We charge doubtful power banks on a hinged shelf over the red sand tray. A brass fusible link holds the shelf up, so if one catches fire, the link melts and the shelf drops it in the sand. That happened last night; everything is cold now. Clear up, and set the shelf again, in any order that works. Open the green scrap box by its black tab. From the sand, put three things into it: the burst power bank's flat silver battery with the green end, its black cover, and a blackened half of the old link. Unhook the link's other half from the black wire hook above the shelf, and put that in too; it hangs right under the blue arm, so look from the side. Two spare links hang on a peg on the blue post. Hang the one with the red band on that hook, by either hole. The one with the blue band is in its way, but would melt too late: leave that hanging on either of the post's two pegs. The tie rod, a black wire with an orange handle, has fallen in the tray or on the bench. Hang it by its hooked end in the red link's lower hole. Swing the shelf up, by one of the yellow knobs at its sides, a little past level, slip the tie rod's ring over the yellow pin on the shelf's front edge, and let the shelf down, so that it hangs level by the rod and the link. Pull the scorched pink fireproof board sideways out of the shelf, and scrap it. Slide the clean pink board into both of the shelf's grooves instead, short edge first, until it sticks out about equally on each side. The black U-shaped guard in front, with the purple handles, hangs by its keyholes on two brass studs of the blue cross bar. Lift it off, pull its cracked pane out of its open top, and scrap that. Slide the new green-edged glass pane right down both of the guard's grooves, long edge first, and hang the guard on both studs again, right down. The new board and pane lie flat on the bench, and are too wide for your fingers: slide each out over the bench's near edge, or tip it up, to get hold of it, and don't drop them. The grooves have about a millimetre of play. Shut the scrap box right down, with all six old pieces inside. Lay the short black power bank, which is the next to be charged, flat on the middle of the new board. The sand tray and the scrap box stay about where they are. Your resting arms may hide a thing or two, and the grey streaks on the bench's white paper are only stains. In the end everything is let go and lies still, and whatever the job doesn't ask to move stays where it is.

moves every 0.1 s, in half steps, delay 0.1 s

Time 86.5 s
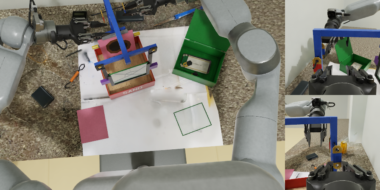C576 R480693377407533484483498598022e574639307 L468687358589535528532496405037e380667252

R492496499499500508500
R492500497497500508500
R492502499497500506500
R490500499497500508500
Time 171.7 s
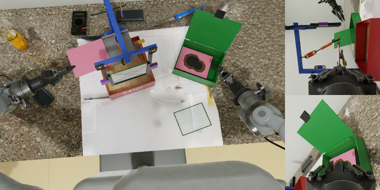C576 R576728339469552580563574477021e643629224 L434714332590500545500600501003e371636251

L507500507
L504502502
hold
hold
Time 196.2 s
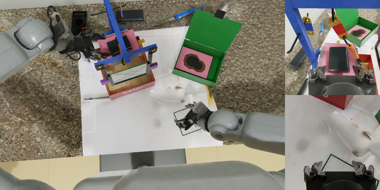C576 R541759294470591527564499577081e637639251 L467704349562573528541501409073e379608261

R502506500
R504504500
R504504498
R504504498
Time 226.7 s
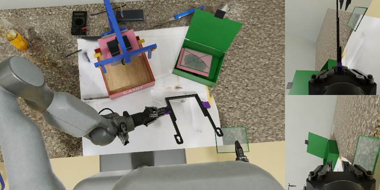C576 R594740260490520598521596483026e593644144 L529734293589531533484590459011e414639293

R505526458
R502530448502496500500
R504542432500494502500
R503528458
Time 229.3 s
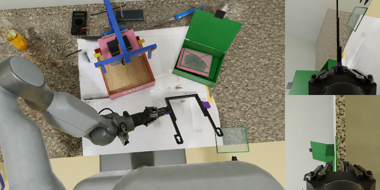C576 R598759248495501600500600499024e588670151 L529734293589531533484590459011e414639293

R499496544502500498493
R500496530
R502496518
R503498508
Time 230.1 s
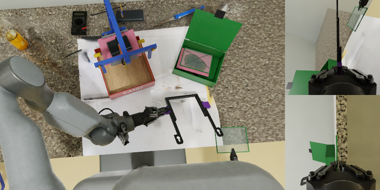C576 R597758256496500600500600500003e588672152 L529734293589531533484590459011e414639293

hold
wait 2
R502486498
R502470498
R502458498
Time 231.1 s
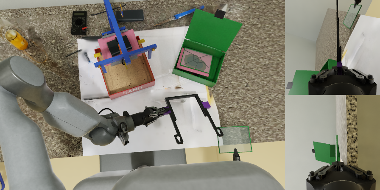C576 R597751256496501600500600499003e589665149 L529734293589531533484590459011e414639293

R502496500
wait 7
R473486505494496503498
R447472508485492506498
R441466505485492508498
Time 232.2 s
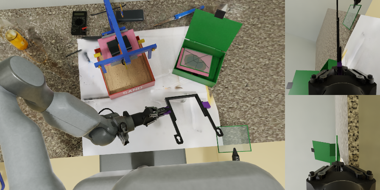C576 R594750257494504600499600496003e590662148 L529734293589531533484590459011e414639293

R439466501483492508498
R435466502481492510498e524424489
R437464502485492510498e527430495
R434466500485490510498
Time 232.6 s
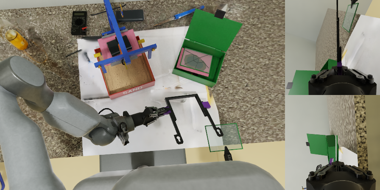C576 R583743258489515598494599484003e592649144 L529734293589531533484590459011e414639293

R434466500481492510498
R440466499483492508498
R430460498483492510498
R418456496478490511498
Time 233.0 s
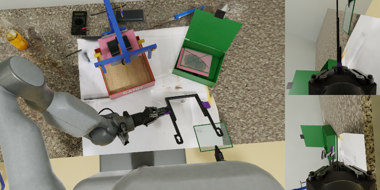C576 R569736258481527594489595470003e595634144 L529734293589531533484590459011e414639293

R415450500478490511498
R425452501481490510498
R452462510489494507498
R478472519
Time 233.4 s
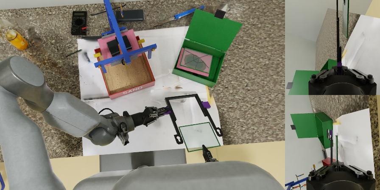C576 R556728259474537589485590459003e597624145 L529734293589531533484590459011e414639293

R494488513
R497496506
hold
hold
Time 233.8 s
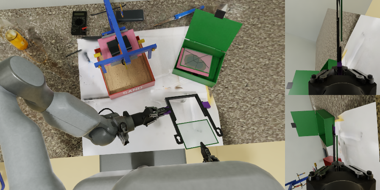C576 R555726261474537589485590458003e598622146 L529734293589531533484590459011e414639293

R500500504
R499498510500498502498
R498494514
R498494516502496502498
R496496514
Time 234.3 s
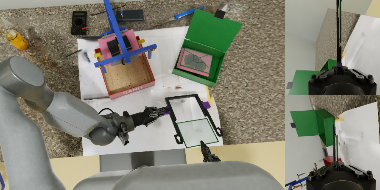C576 R555725263473537589484589458003e599622146 L529734293589531533484590459011e414639293

R497500510
R497502508
R497502508
R497502506
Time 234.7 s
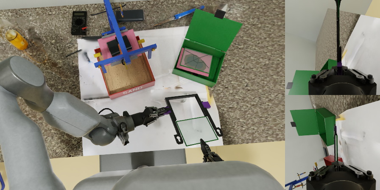C576 R555725264472537589485589458003e600624147 L529734293589531533484590459011e414639293

R499504506
R497504506
R495504507
R495504507500502498498
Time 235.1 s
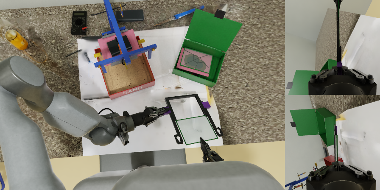C576 R555726265472537589485589458003e600625147 L529734293589531533484590459011e414639293

R495502507
R495500505
hold
hold
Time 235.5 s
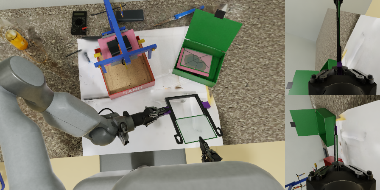C576 R554726266473537589485590458003e599627146 L529734293589531533484590459011e414639293

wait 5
R497504506
R494506513
R490510529
R489516541500502500498
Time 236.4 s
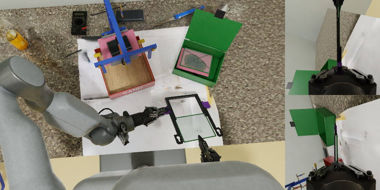C576 R553727269473537589485590458003e599631146 L529734293589531533484590459011e414639293

R486520553
R483520556
R489510537
R490510531
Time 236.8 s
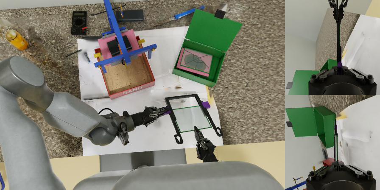C576 R551731277474537589485590458003e599641147 L529734294589531533484590459011e414639293

R490514531
R490512533
R493508523
R494506519e486526498
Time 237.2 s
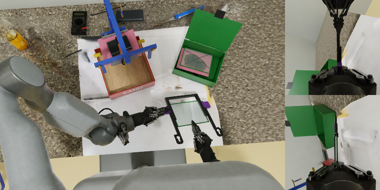C576 R549733283474537589485590458003e599649148 L529734294589531533484590459011e414639293

R496508518e484524498
R496506516
R499504512
R497504508
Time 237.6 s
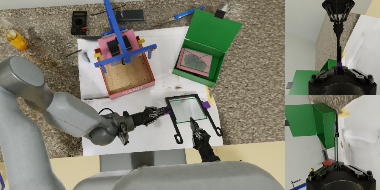C576 R548734286473537589485590458003e597653148 L529734294589531533484590459011e414639293

R499504508
R499504510
R497504510e482516496
R497504508e481512494
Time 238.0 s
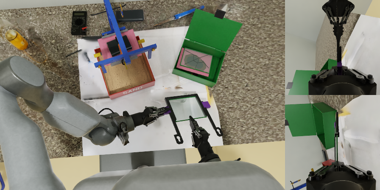C576 R547735288473537589485590458003e597656149 L529734294589531533484590459011e414639293

R499502506
hold
hold
R502500500500500500516
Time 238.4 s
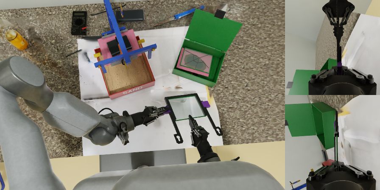C576 R547735289474537589485590458003e595657148 L528734294589531534484590460011e414639293

R502500500500500500516
R502500500500500500513
hold
hold
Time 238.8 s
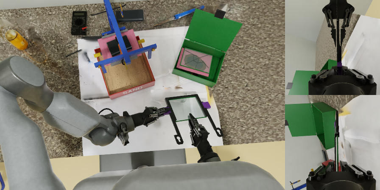C576 R547735289474537589485590458017e595656148 L529734293589531533484590459011e414639293

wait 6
R507490473
R513480445
R510490453
R512496449496500500508
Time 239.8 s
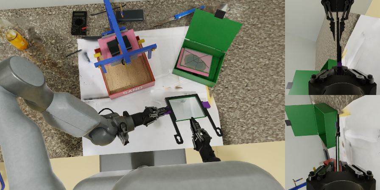C576 R549733282473537589484590458017e595648146 L529734293589531533484590459011e414639293

R515488439500500500508
R512496451498500500506
R505506476 L499488508488492497490
R502502496 L498476516474484495490
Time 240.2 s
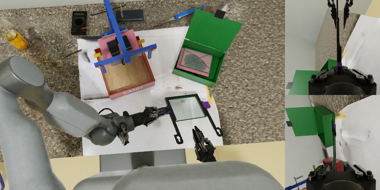C576 R550731275473537589484590458025e595640144 L528734294589531534485589458011e414639293

L500464518469482492490e479472493
L504460519469482490490e481470494
L502462518471482492490
L500462518471482492490
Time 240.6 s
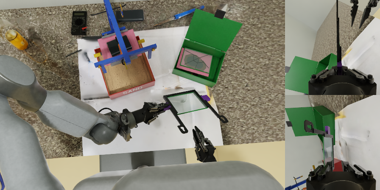C576 R551731275473537589484590458025e595640144 L528729298585536538495578438011e409635291

L489456521469484490490
L479454524469486488490
L462450530471488486490
L454448529473490487490
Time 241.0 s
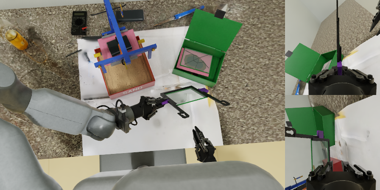C576 R551731275473537589484589458025e595639144 L523720302584539538509559420011e400627285

L463460526483494492490
L459462519483496490490
L448462516480496485490
L445464524481492488490e441480438
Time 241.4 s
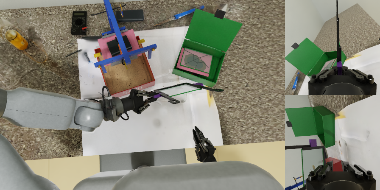C576 R551731275473537589484589458025e595639144 L514712307585538536517545412011e389620276

L444470515482494486490e443490437
L439468509482496482490
L438476511484494486490
L439480505484494486490
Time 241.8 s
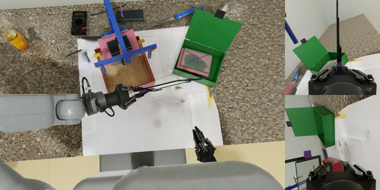C576 R551731275473537589484589458025e595639144 L504708308588534534523532408011e379618264

L436478496484496482490
L434482498484494482490
L434482500484494482490e457522420
L432480498484496482490e460528415
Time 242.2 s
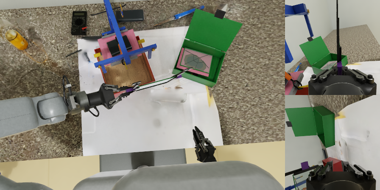C576 R551731275473537589484589458025e595639144 L492704307590527533529517406011e371618251

L433482502486494482490
L445484503488496484490
L455486505489496489490
L463488506493498491490e485520456
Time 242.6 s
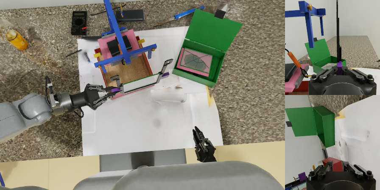C576 R551731275473537589484589458025e595639144 L480701307592520532533503405011e366622239

L471490503495498493490e487522460
L475492503495498493490
L488494503
L493494509
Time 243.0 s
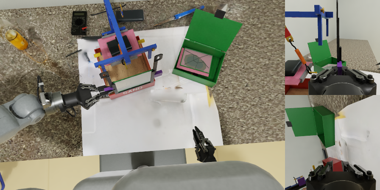C576 R551731275473537589484589458025e595639144 L474700307593518533534497406011e364625232

L495494509e497510492
L495494509e497512490
L495496509
L495496509
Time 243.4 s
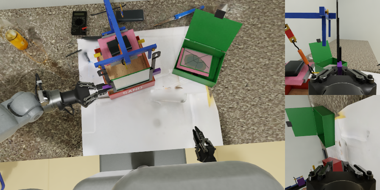C576 R551731275473537589484589458025e595639144 L473699309593517533534497406011e364626232

L495498509
L497498508498500498490
L500496504
Le497508492
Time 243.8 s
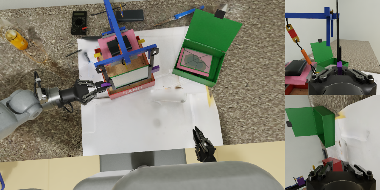C576 R551731275473537589484589458025e595639144 L472699310593517533534496406011e364626232

Le497508492
hold
hold
hold
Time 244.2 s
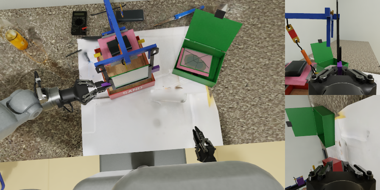C576 R551731275473537589484589458025e595639144 L472699311593517533534496406011e364627232

L500498502
L497498506
L497500510
L499498510
L499498510
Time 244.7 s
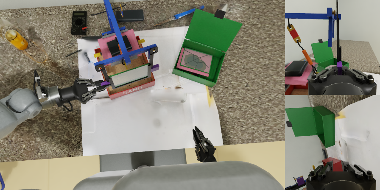C576 R551731275473537589484589458025e595639144 L472699312593517533534496406011e364627232

L497498512e500508498
L497498510e499510494
L495500511
L492500515
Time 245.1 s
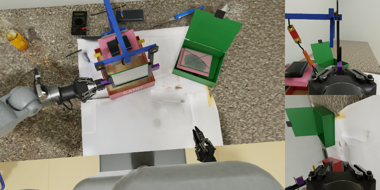C576 R551731275473537589484589458025e595639144 L472698313593516532533496406011e364628233

L494500513
L499500506
L498500504
L498498504
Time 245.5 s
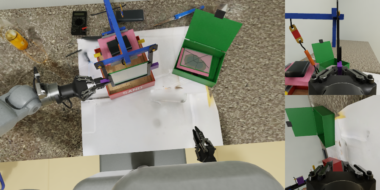C576 R551731275473537589484589458025e595639144 L471699314593516532533496406011e364628233

L498498504
L498498504
L498498504
L498498504
L498498504
L500500504
L500500504
L500500504
L500500504
L500500504
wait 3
L498504502
L498508502
L498512502
L498514500
L498514500502498502490
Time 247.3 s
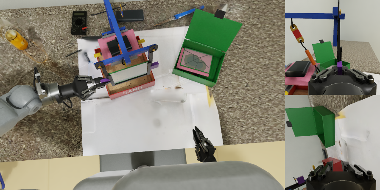C576 R551731275473537589484589458025e595639144 L471699314593516532533497406011e364628234

L496516500e498512496
L498518498502502502490
L498514500
L498510498
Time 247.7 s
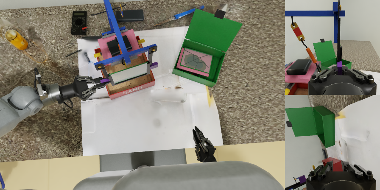C576 R551731275473537589484589458025e595639144 L471701315593516533534498406011e364630234

L498506498
L498504498500500502516
L500504498500500502516
L500504496500502502513
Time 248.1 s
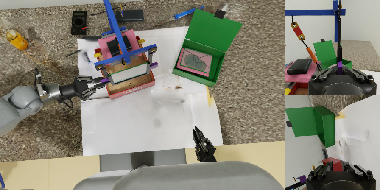C576 R551731275473537589484589458025e595639144 L470702316593516534535499406017e364630235

L503504488
L503504488
L505502489
L505502489
L505504489
L505504489
L505504489
L505504489
L505504489
L503504490
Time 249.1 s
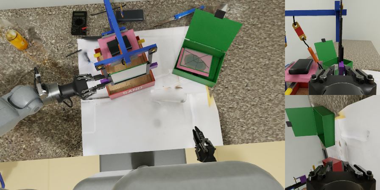C576 R551731275473537589484589458025e595639144 L470702316593516534534499406025e364630235

L503502492
L500502496
L500502496
hold
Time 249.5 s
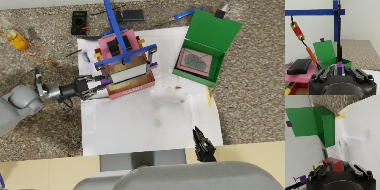C576 R551731275473537589484589458025e596640145 L471702315593516533533499406025e364630234

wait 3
R509488525503492490500 L477498489
R518476551508482481500 L454494482
R516472552510484481500 L457494489
R514472552510482481500 L457492491500498500506
R517470558511480479500 L448490484500500500506
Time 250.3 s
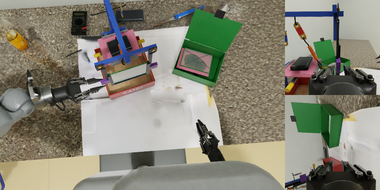C576 R554728282469537588497592461025e600641148 L464701312593517532533499406026e363630228

R516470552510484483500 L453494490500498500505
R514472552510482483500 L453492490502498500511
R517470556511480479500 L444488483502500500510
R516474550510484481500 L449492490500498500507
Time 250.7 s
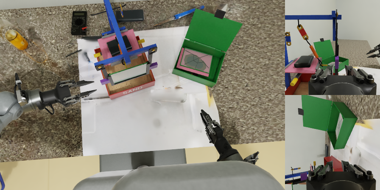C576 R557723292464536586513593467025e608644153 L454700308593516532532499405036e362630220

R514474550508482483500 L478494501
R515472558509478479500 L498496502
R516472550510484481500
R514474550510484483500
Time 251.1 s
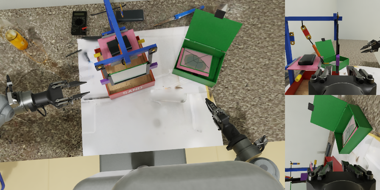C576 R561718302458536583529592475025e616646161 L450699307593516532533498406039e362631215

R517474556511480479500
R518474553510484481500
R516474552508484481500
R517474556509480479500
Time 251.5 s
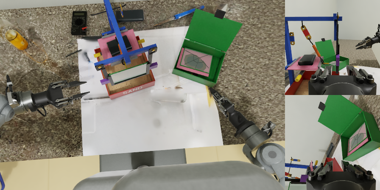C576 R564714311453536581542589484025e622648169 L450699307593516532533499406039e362631215

R516474552510484483500
R516476552510484481500
R517476558511480477500
R516476552510484481500
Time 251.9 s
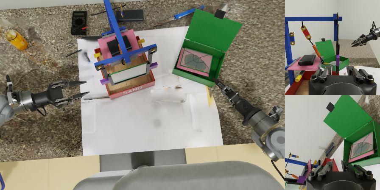C576 R568710320449538577554584495025e629648178 L450699307593516533533499406039e362631215

R514478554510484483500
R515478560511480479500
R514478552510484483500
R512478554512484481500
